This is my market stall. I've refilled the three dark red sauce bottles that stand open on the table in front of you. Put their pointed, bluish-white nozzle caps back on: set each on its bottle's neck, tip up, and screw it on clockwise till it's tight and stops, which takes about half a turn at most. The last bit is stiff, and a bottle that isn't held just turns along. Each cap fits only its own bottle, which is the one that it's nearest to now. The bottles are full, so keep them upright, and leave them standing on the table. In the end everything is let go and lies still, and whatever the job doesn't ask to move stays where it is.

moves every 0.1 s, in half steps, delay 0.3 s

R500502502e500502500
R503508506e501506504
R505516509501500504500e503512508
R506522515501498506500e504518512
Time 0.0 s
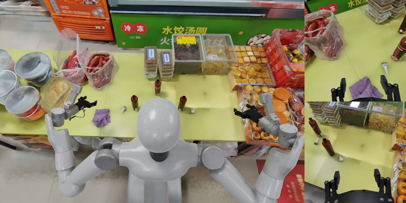C561 R619720361473557578594499534071e617730250 L406755392533559573591500459071e400752276

R510530523501498508500e507522517
R507538529501496508500e508526523
R503546534499494508500e508528527
R498554539499494508500e509532531
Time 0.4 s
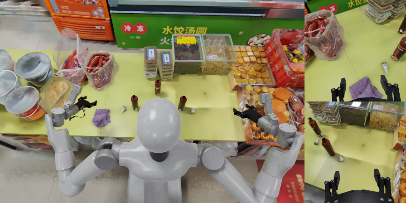C561 R620724364471557577594501534071e617732251 L406755392533559573591500459071e400752276

R493560544499492508500e508534535
R487564549497490509500e508534539
R480570552497488507500e511534545
R470574555497486505500e509534547
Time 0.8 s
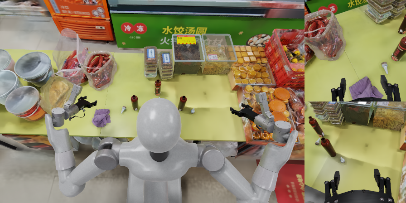C561 R621735371465556575592507538071e619738257 L406755392533559573591500459071e400752276

R462576557497486505500e508532549
R456576557494484501500e508528553
R450580554494482499500e509524555
R444578553495480497500e509522557
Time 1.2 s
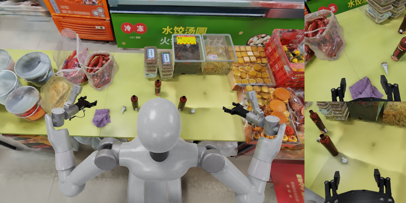C561 R616751381456557570588512545071e620744265 L406755392533559573591500459071e400752276

R441578548493478493500e509518557
R440576544493478491500e509514559
R441572538494478489500e509510555
R444572533494476487500e506506554
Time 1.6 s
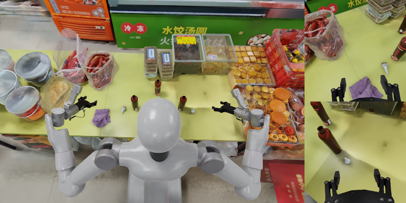C561 R605769391449561560582514556071e622749276 L406755392533559573591500459071e400752276

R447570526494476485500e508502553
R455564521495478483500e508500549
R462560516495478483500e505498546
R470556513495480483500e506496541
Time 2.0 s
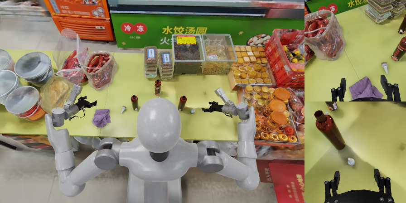C561 R593785397446569547573511568071e623751287 L406755392533559573591500459071e400752276

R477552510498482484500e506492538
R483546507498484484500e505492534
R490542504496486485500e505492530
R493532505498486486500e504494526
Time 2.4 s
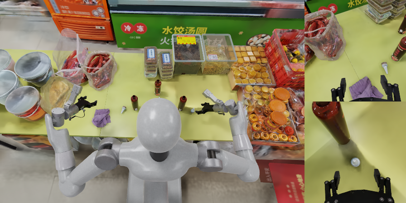C561 R586799399448578536562505578071e624750295 L406755392533559573591500459071e400752276

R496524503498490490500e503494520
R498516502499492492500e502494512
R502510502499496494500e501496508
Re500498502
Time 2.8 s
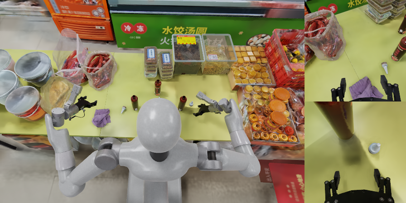C561 R583807400453583529554502584071e625749301 L406755392533559573591500459071e400752276

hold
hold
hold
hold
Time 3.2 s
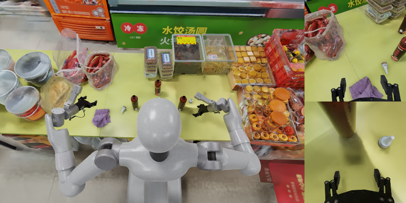C561 R583809400455585527552501585071e625749303 L406755392533559573591500459071e400752276

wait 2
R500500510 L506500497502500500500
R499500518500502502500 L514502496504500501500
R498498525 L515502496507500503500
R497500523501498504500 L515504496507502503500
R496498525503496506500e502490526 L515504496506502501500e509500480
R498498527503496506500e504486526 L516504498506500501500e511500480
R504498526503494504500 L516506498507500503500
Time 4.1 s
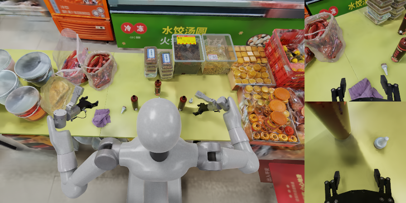C561 R583809403454585527553501585071e625749305 L409755392532557575591503459071e402754274

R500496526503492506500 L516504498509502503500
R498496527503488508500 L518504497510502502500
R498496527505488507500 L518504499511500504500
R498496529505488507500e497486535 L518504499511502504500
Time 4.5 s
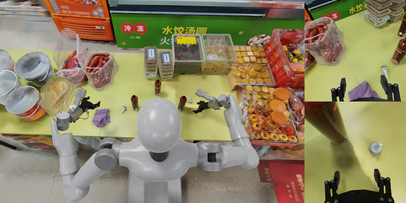C561 R583810407450583527549502587071e624748310 L412756391532553578591506459071e405755271

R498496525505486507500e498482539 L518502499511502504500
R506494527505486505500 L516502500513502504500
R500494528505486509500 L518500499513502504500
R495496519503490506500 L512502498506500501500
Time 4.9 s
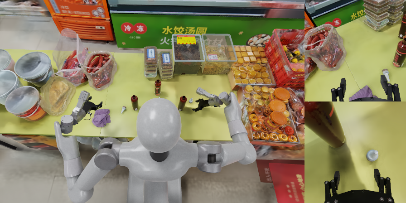C561 R583810412443579523540502592071e622748317 L415756391531547583590514459071e411758268

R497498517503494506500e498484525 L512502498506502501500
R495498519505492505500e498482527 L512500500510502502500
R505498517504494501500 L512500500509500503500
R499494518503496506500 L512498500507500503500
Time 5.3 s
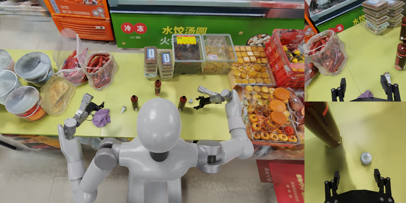C561 R583809416438576520533501594071e621747323 L418755391531542585589518459071e414760265

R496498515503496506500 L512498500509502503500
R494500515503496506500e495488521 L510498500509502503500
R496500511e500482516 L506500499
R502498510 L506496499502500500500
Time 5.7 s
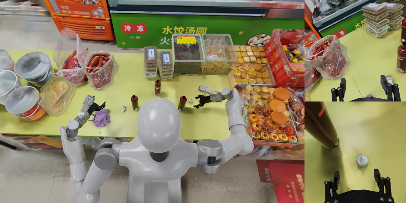C561 R584809419435574520530500596071e620745327 L420755392530537588589523460071e418762264

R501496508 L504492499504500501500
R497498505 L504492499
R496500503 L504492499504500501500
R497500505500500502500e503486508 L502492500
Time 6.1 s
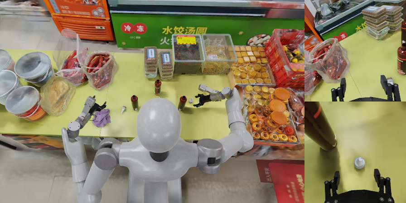C561 R584810421434573519528500596071e619743330 L421754392530534589588525460071e420762263

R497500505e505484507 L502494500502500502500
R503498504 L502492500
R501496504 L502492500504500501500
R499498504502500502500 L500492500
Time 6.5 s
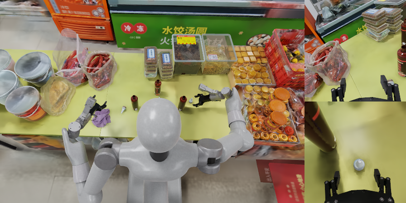C561 R583810421433572519528501596071e619742331 L422753392530533590588527460071e420763263

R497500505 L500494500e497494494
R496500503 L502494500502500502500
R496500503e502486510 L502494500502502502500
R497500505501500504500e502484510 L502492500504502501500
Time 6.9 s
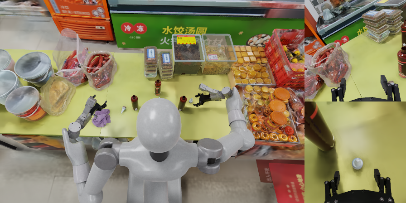C561 R584810422433572520529500596071e620741331 L422751392530531590588528461071e421763262

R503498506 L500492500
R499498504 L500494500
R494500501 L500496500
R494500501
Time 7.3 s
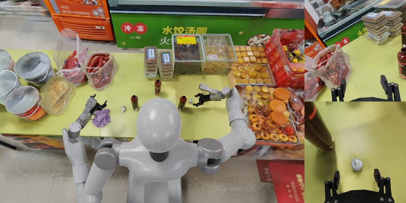C561 R583810422433571520529500596071e620740332 L423750392531529590587529461071e420762262

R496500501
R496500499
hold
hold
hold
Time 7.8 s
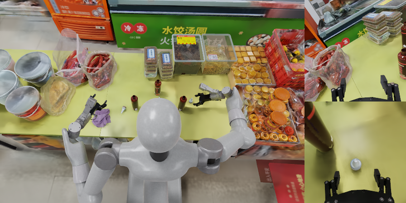C561 R583810423432571520529500596071e619739333 L423750392531529591587530461071e421762262

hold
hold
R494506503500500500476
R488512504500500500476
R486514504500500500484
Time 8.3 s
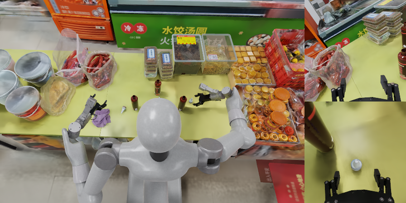C561 R583810423432571520529500596071e619739333 L423749392531529591587530461071e421762262

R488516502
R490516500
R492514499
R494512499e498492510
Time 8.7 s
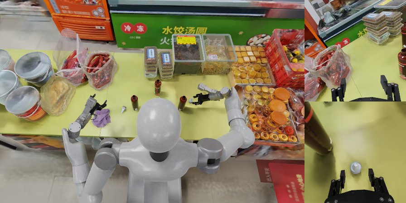C561 R581811424432570521529499596049e619740334 L423749392531529591587530461071e421762262

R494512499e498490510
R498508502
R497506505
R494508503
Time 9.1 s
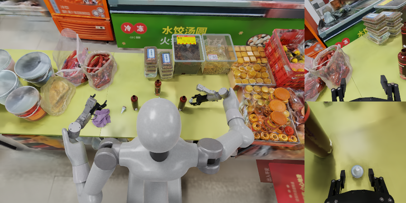C561 R579814423432570520529500596049e618740334 L423749392531529591587530461071e421762262

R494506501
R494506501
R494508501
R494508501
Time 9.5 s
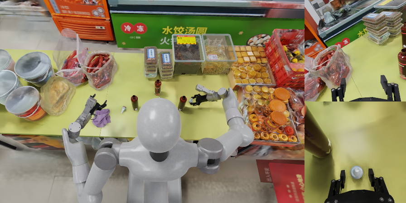C561 R578815424432570521529500596049e617740335 L423749392531529591587530461071e421762262

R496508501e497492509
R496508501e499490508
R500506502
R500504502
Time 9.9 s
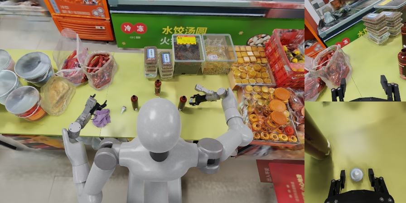C561 R577816424432570521529500596049e617740336 L423749392531529591587530461071e421762262

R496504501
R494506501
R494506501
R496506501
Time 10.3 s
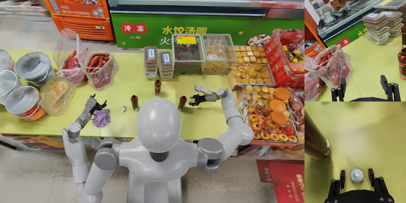C561 R577817425432571521529500596049e617739337 L423749392531529591587530461071e421762262

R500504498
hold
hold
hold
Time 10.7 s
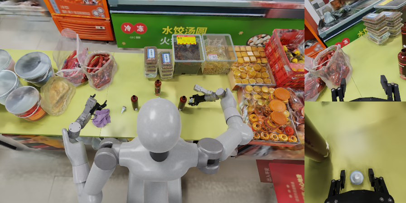C561 R576817425432570521529500596049e616739337 L423749392531529591587530461071e421762262

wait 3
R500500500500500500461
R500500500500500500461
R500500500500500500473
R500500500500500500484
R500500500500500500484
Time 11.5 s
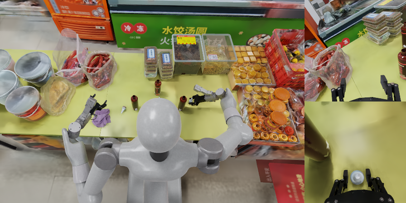C561 R576817425432571520529500596032e616740337 L423749392531529591587530461071e421762262

R500500500500500500484
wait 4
R500484500500496500490
R498466500500494500490
R498448502500490500490
R498442500500486500490
R494434501502486500490
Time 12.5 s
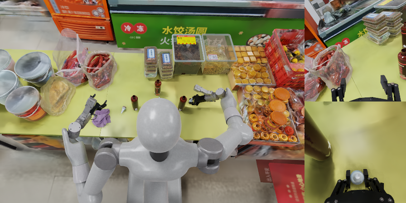C561 R576816424432571519527500596027e616739337 L423749392531529591587530461071e421762262

R492428499502484500490
R487418494502484500490
R481414493502486500490
R475412486502484500490e518452499
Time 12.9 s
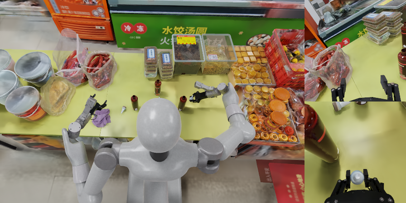C561 R575805423430571512518501598027e618734338 L423749392531529591587530461071e421762262

R471412482502484502490e518450497
R470414478502484500490
R466420477502486500490
R462432476502484500490
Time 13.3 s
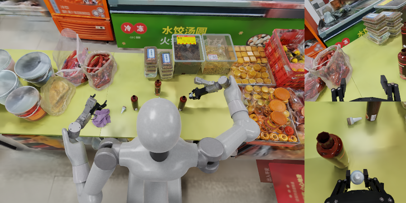C561 R570789420429570504506501600027e620727338 L423749392531529591587530461071e421762262

R464438475502484500490
R468448477504484499490
R471454480504484499490
R473464480502484500490
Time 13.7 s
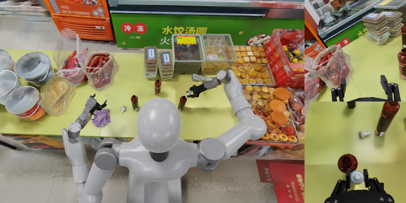C561 R563775414429570496495502600027e623718338 L423749392531529591587530461071e421762262

R473466484502484498490
R485478492502490500490
R494486501
R500496500
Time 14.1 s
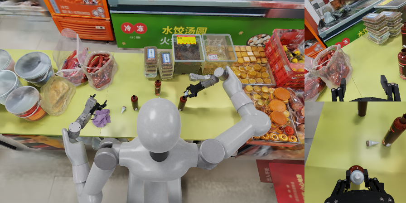C561 R556767409430570487484501599027e622709340 L423749392531529591587530461071e421762262

hold
hold
hold
L502500502e504502499
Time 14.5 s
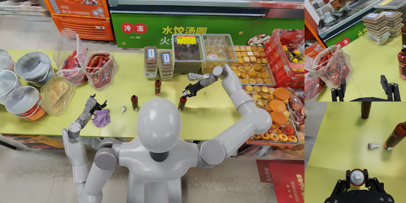C561 R555766409430571487482500598027e622706341 L423749392531529591587530461071e421763262

L509504509503502495500e505506505
L519510517503504491500e506512511
L526518526502504486500e505518521
L538522535503506481500e507522529
L551526543503510477500e508526537
L566528548502514475500e507528545
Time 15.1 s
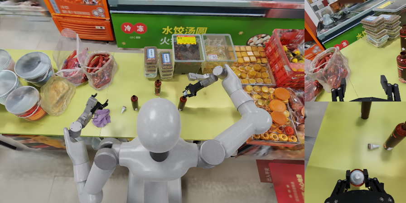C561 R555766409430570487482500598027e622706341 L425750394533526590588527460071e421764264

L581528552502516475500e508528551
L596530556500518476500e511528557
L612528557500520476500e512528563
L626526555498522476500e512526567
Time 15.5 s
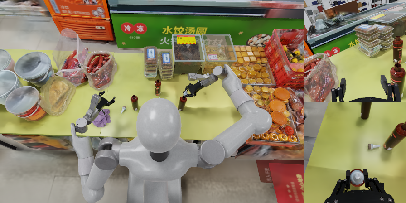C561 R555766409430570487482500598027e622706341 L436756403544519588587514453071e422769272

L641526549499524478500e513522571
L654524543499528482500e514520575
L665524533498530486500e514516579
L667522522496530490500e514510579
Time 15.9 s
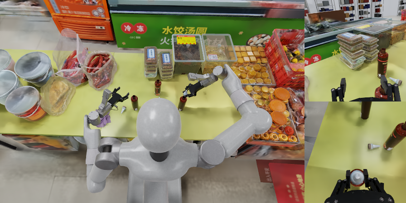C561 R555766409430570487482500598027e622706341 L459762414558511580581499441071e424774284

L672524510497530494500e514506579
L668528500498530498500e514500579
L662532487496530503500e514496577
L649534479497528507500e511492573
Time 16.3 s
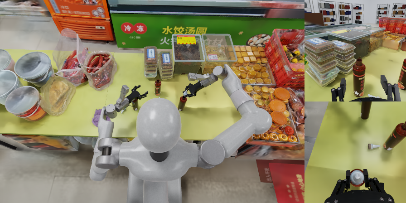C561 R555766409430570487482500598027e622706341 L492767420574507567567492426071e427777300

L635538471499528508500e513490569
L620544467502526512500e512486565
L602546468502522514500e511484559
L586544468502520514500e510484553
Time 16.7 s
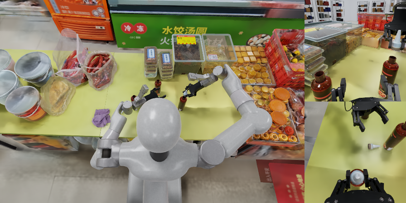C561 R555766409430570487482500598027e622706341 L523774417586510550551491415071e429776314

L568544469502516514500e509484545
L553540474502514512500e508486537
L541534477502512510500e507488531
L528524485501508508500e506490523
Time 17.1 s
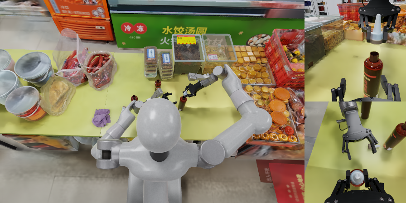C561 R555766409430570487482500598027e622706341 L543783411591518537539496408071e431773325

L517516491503504506500e504494514
L508506497e503498506
L504502497
hold
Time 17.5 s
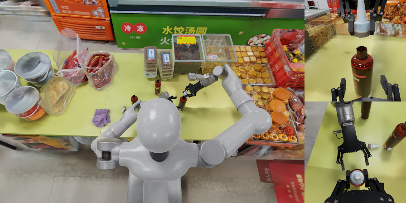C561 R555766409430570487482500598027e622706341 L549789407592524531532500405071e432771331

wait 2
R498508502 L508502501
R498518502 L511504504
R498524502 L511504504
R498522502 L509504505
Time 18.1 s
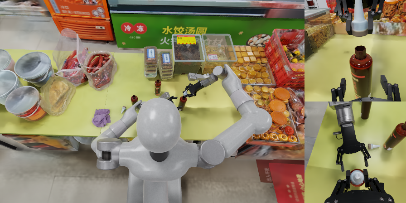C561 R555766409430570487481500598027e622707341 L550790407592524531532501405071e433771332

R498516502e493486507 L507502503
R500514500e495484507 L509502503
R503510504 L513504504
R501510504 L513504504
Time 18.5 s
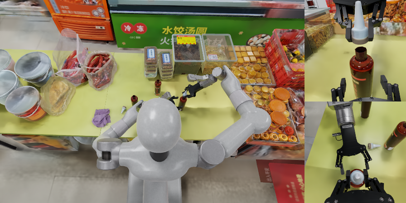C561 R555769409430570487482500598027e621707341 L552791408592524531532500405071e434771332

R498512502 L510502502
R500514500 L510502502
R500512500e495488505 L510502502
R500512502e493484507 L509502503
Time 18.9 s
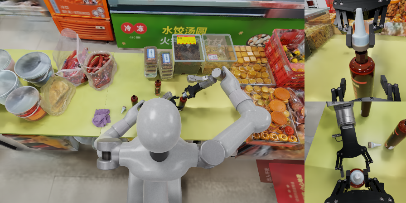C561 R555771409430570487481500598027e620705342 L554791408592524531532500405071e436771333

R501506504 L507502503
R501504504 L507502503
R500506502 L506502501
R500506502 L506502501
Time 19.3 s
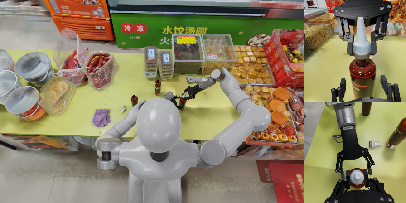C561 R555774409430570487482500598027e620704343 L556792409592524531532500405071e438771334

R500508500 L506502501
R500510500e493488505 L507502503
R500510500e493486507 L507502503
R501504504 L506502501
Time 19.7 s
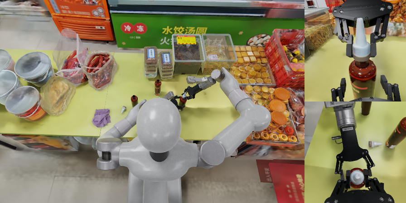C561 R555774409430570487482500598027e619704343 L557792409592524531532500405071e439771335

R501504504 L506502501
R500506502 L506502501
R500508502 L506502501
R500506502 L504502501
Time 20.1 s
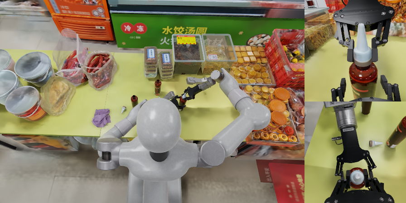C561 R555776409430570487481500598027e619703344 L558792410592524531532500405071e440771335

R500504500e495490505
Re496490503
hold
hold
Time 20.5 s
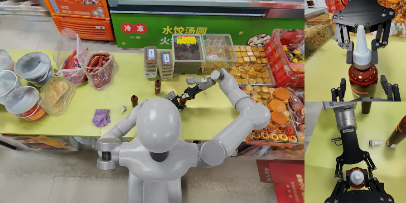C561 R555776409430570487482500598027e618703344 L559793410592524531532500405071e441771335

hold
hold
hold
hold
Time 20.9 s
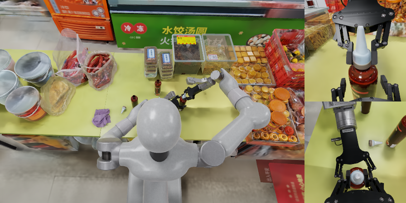C561 R555776409430570487482500598027e618702344 L559793410592524531532501405071e441771335

hold
R500502500 L500500500500500500462
R500506500 L500500500500500500462
R500508500 L500500500500500500473
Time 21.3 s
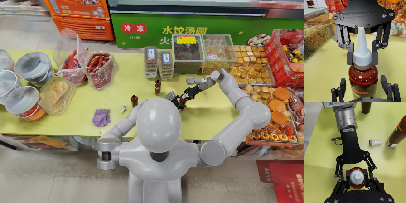C561 R555777409430570487482500598027e618702344 L559793410592524531532501405071e441771335

R500508500 L500500500500500500484
R500508500 L500500500500500500484
R500510500e493492505 L500500500500500500484
R500512500e493490507
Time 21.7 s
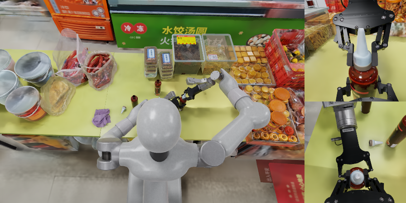C561 R555777409430570487481500598027e618702345 L559793410592524531532501405049e441771335

R502514500
R500512502499518496490
R500512502499534496490
R506512497500540498490 L503500495
